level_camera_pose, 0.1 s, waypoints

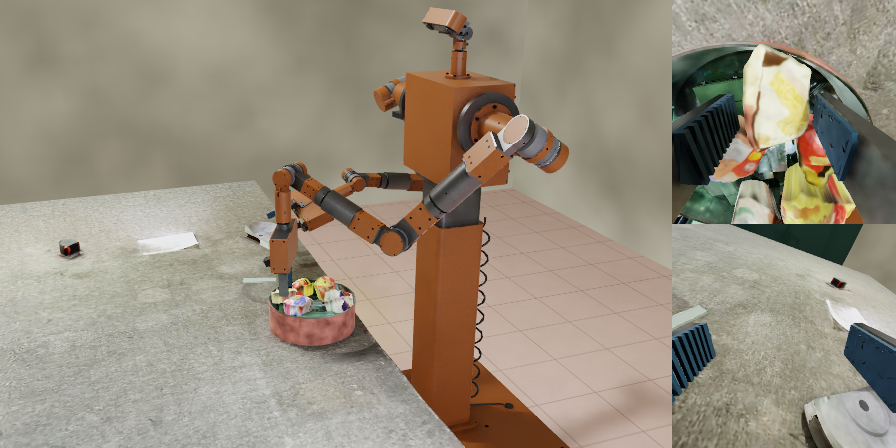R -183 774 2128, -88 33 -33, -43 -27 86, 88. L -129 795 1709, 1 100 0, 10 0 99, 49. Camera 888, 0 34 94, 100 0 0
R454694782412533467457473586088 L468699677501600500510500599049

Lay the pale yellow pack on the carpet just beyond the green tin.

L468700677501600500510500600049
